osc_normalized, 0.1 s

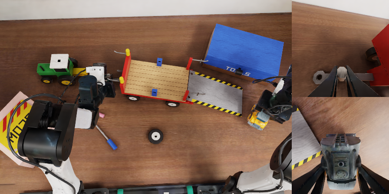R 262 -402 81, 1 0 -100, -56 -83 -1, 51. L 442 151 46, 83 -29 -48, -19 -95 25, 14. Camera 23 28 898, 36 -2 -93, -4 -100 0

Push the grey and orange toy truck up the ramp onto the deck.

[0.015, -0.006, 0.000, 0.001, 0.001, 0.106, 0.06, 0.000, 0.000, 0.000, 0.000, 0.000, 0.000, 0.80]
